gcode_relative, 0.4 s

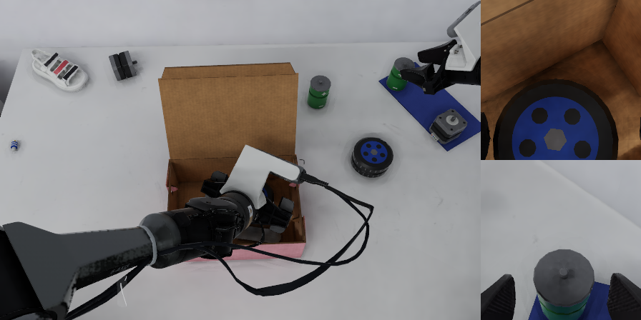R 566 -317 75, 58 58 -57, 71 -70 0, 53. L 310 -10 41, 55 -26 -80, -43 -90 1, 88. Camera 5 1 706, 49 2 -87, 1 -100 -2

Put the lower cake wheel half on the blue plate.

T1 G91 G1 X0.0 Y0.0 Z0.0 A0.0 B0.0 C0.0 S53.0
T2 G91 G1 X-0.4 Y-1.7 Z-0.4 A-0.4 B0.1 C-0.8 S84.3
